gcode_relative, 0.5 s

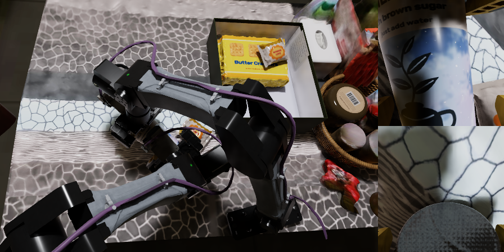R 312 -38 43, 3 3 -100, 65 -76 0, 88. L 243 -107 38, 71 4 -70, 43 -81 39, 88. Camera 37 -17 730, 33 -21 -92, -25 -96 13

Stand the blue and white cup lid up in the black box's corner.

T1 G91 G1 X-0.3 Y0.4 Z0.0 A0.1 B0.0 C0.1 S72.7
T2 G91 G1 X0.0 Y-0.1 Z0.4 A0.2 B-0.2 C0.0 S71.4
